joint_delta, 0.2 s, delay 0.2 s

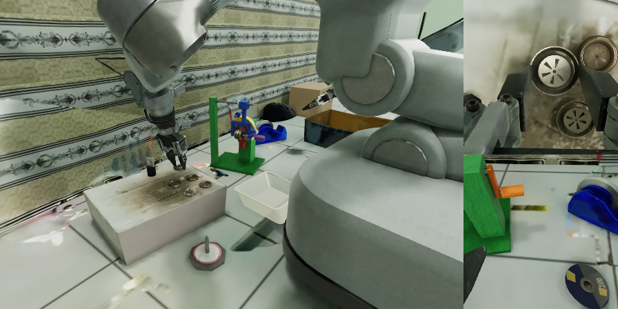R joints -119 55 44 114 30 -3 -11, 305 -326 241, 80 22 -56, 26 -96 0, 101. L joints 45 -38 11 -91 10 32 62, 392 254 145, 6 -25 -97, -97 -23 0, 36. Camera -261 684 518, 64 -65 -40, -71 -70 0

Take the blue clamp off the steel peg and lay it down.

L445440542571537466511489
